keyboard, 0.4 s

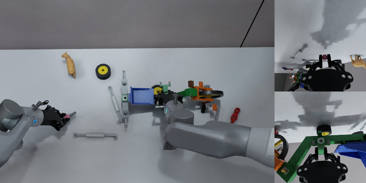R 96 960 461, -7 71 71, -100 -5 -6, 16. L -246 1001 392, 39 86 32, -63 0 78, 14. Camera 1052, 0 90 44, 100 0 0

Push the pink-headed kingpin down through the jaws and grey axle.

R> d9 f2 w1 k2 q2 l1 x16 L> d5 r1 w1 k2 q2 l1 x14
